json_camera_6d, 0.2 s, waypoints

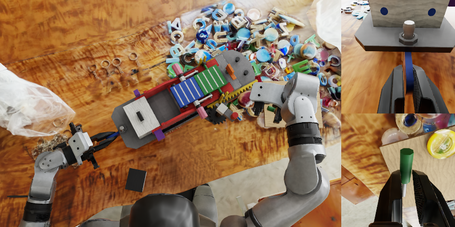R 281 -8 782, 7 24 97, 30 -93 21, 11. L -153 60 799, 84 -38 39, 48 85 -20, 7. Camera 846, 0 -23 -97
{"right": {"position": [0.281, -0.008, 0.782], "rotation": [-0.953, -0.274, 0.134, 0.297, -0.931, 0.211], "gripper": 0.011}, "left": {"position": [-0.153, 0.060, 0.799], "rotation": [0.252, -0.356, -0.900, 0.482, 0.852, -0.203], "gripper": 0.007}}

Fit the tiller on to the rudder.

{"right": {"position": [0.275, -0.014, 0.774], "rotation": [-0.964, -0.234, 0.124, 0.256, -0.944, 0.207], "gripper": 0.000}, "left": {"position": [-0.153, 0.060, 0.799], "rotation": [0.252, -0.357, -0.899, 0.480, 0.853, -0.204], "gripper": 0.000}}
